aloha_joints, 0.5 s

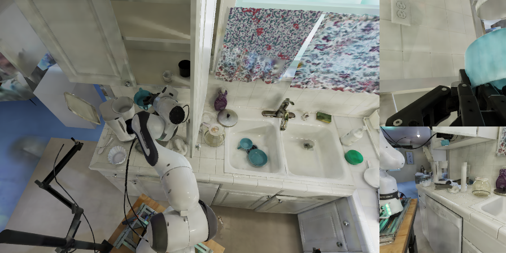R joints -96 26 137 -127 20 162 -36, 498 396 683, 39 76 -52, -85 51 11, 7. Camera 5 -142 1517, 45 27 -85, 52 -85 0
[-1.673, 0.445, 2.386, -2.225, 0.343, 2.824, -0.624, 0.08]

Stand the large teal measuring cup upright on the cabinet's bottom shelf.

[-1.481, 0.239, 2.151, -1.869, 0.426, 2.719, -0.583, 0.00]
